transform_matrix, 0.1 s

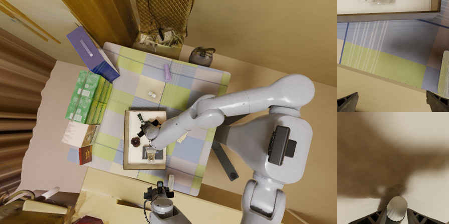R 536 72 29, 49 -17 -85, 55 82 16, 15. L 349 369 192, 18 0 -98, -95 -25 -17, 53. Camera 384 30 1134, 2 -6 -100, -96 -28 0
right matrix: -0.670 0.553 0.495 0.536 0.552 0.817 -0.166 0.072 -0.496 0.162 -0.853 0.029; gripper: 0.015
left matrix: 0.250 -0.952 0.176 0.349 -0.967 -0.255 -0.005 0.369 0.049 -0.169 -0.984 0.192; gripper: 0.053

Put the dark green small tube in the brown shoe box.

right matrix: -0.671 0.555 0.492 0.535 0.552 0.817 -0.168 0.072 -0.495 0.159 -0.854 0.025; gripper: 0.000
left matrix: 0.250 -0.952 0.177 0.350 -0.967 -0.254 -0.003 0.369 0.048 -0.170 -0.984 0.192
